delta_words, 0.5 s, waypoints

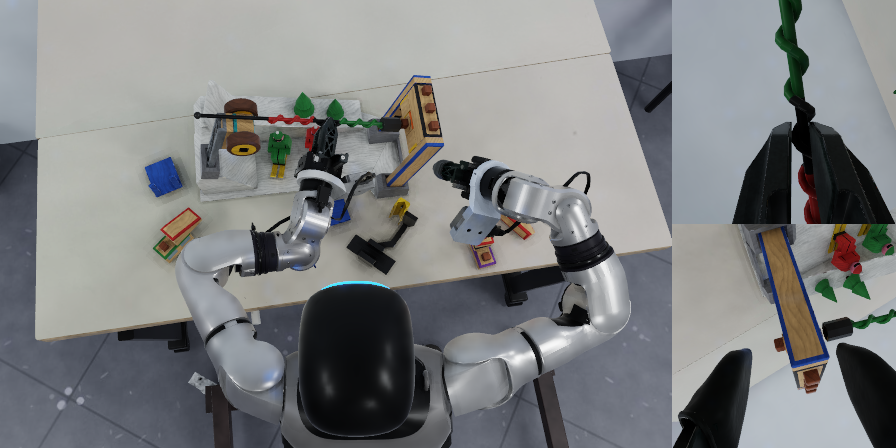R 175 812 346, -39 77 51, -88 -47 3, 47. L -14 818 427, 16 2 99, -45 89 5, 10. Camera 1013, 0 95 31, 100 0 0

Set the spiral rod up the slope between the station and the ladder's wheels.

R right 0 tipaway 0 open 1 L right 7 down 1 away 1 ccw 1 close 10
